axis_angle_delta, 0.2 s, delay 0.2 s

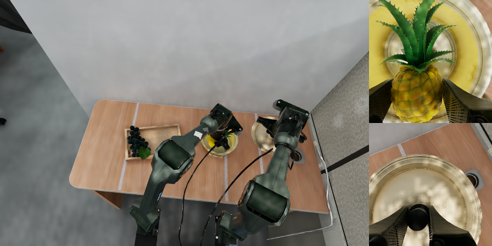R 334 -300 198, 33 -15 -93, -41 -91 0, 22. L 341 -88 73, 5 -4 -100, -83 -55 -2, 56. Camera -90 25 931, 50 3 -86, 10 -99 3

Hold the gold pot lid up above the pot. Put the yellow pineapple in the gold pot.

right position: 0.0 0.0 0.0; gripper: 0.5
left position: 0.0 0.1 -2.0; rotation: 0.69 0.69 0.21 2.3; gripper: 4.0
